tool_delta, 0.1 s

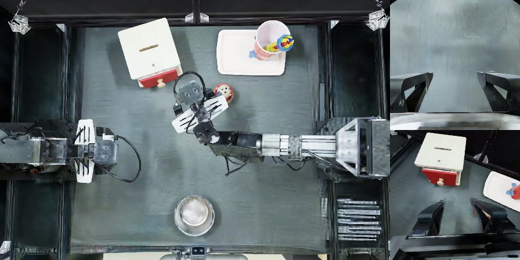R -26 738 156, -32 67 67, 89 -3 46, 61. L -235 713 -2, 43 90 0, 0 0 -100, 61. Camera 849, -1 100 8, 100 1 0

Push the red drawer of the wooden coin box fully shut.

R502468521496507507501 L500500500500500500501
